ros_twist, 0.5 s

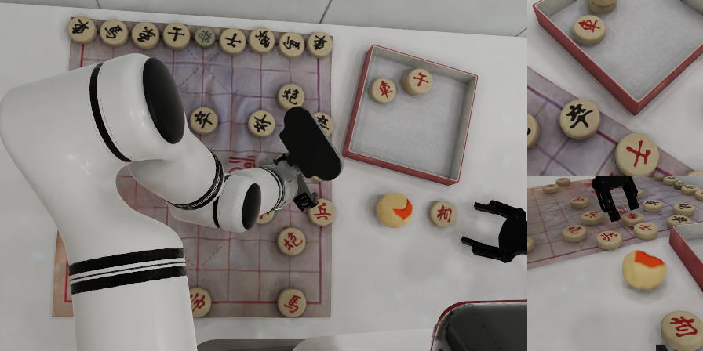R 215 -250 35, 35 74 -58, 90 -43 0, 57. L 288 52 47, 21 -37 -90, -87 -50 0, 57. Camera 153 209 870, 17 -11 -98, -1 -99 11

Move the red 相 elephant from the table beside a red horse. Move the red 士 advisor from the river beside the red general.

right_twist: {linear: {x: 0.022, y: 0.048, z: 0.007}, angular: {x: 0.01, y: 0.00, z: 0.00}}
right_gripper: {position: 0.058}
left_twist: {linear: {x: 0.026, y: -0.041, z: -0.004}, angular: {x: 0.00, y: 0.00, z: 0.00}}
left_gripper: {position: 0.058}
